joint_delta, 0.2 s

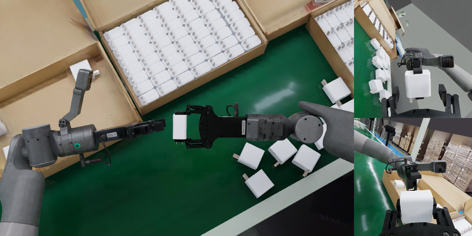R joints 58 55 -98 -94 45 -44 20, 378 -6 203, 16 99 4, 92 -16 37, 49. L joints -19 32 26 -80 -70 60 -59, 389 44 202, 1 -100 8, -37 7 93, 70. Camera 124 46 1097, 29 -5 -96, -16 -99 0

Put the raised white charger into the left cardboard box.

R501501502499501501499456 L500501500498498500502500
